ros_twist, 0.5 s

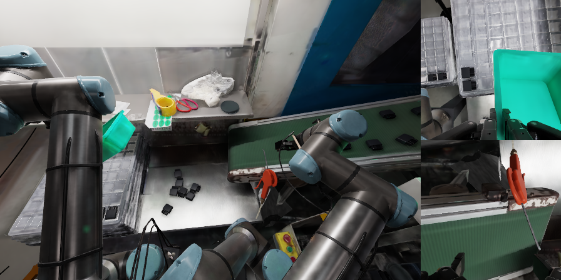R 378 -294 421, 48 0 -88, 0 100 0, 88. L 270 445 488, 2 4 -100, 100 3 2, 11. Camera -76 27 949, 68 0 -74, 4 -100 3

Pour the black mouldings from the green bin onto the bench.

right_twist: {linear: {x: 0.000, y: 0.000, z: 0.000}, angular: {x: 0.00, y: 0.00, z: 0.00}}
right_gripper: {position: 0.088}
left_twist: {linear: {x: -0.002, y: 0.161, z: 0.099}, angular: {x: 0.40, y: -0.03, z: 0.16}}
left_gripper: {position: 0.000}
